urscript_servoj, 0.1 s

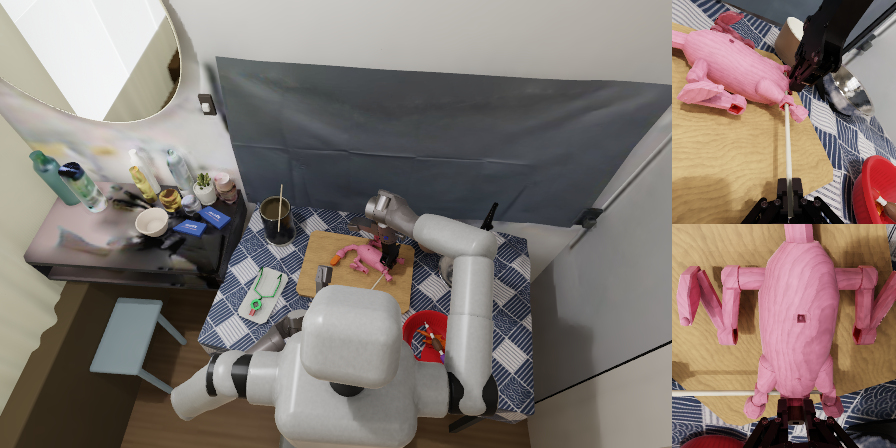R joints 104 7 -136 -65 80 68 39, 460 -133 75, -14 -21 -97, 83 -55 0, 15. L joints 3 33 46 -118 -63 18 15, 345 -47 60, 57 -73 -37, -43 -65 62, 4. Camera -181 10 1243, 56 4 -83, 7 -100 0
servoj([1.8121, 0.1174, -2.3677, -1.1287, 1.3973, 1.1875, 0.6803]) # right
rq_move(201) # right
servoj([0.0602, 0.5802, 0.7950, -2.0630, -1.1053, 0.3105, 0.2656]) # left
rq_move(240) # left

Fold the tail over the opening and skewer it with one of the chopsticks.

rq_move(255) # right
servoj([0.0461, 0.5629, 0.7971, -2.0488, -1.1078, 0.3173, 0.2702]) # left
rq_move(255) # left
